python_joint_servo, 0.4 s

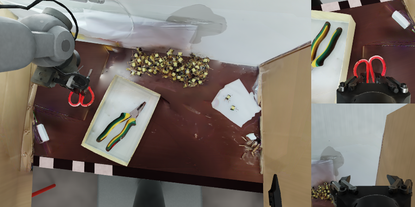R joints 24 -73 -141 135 14 39 14, 200 -304 280, 98 -8 -18, -8 -100 -1, 89. L joints -41 -76 130 -83 28 -39 12, 416 208 51, -22 7 -97, 30 95 0, 18. Camera 300 -12 717, 12 -2 -99, -1 -100 2
right.servo_j([0.418, -1.271, -2.470, 2.364, 0.243, 0.684, 0.244])
right.gripper.move(0.089)
left.servo_j([-0.711, -1.321, 2.270, -1.440, 0.481, -0.687, 0.211])
left.gripper.move(0.018)

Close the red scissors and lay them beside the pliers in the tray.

left.servo_j([-0.788, -1.303, 2.281, -1.475, 0.023, -0.627, 0.391])
left.gripper.move(0.000)
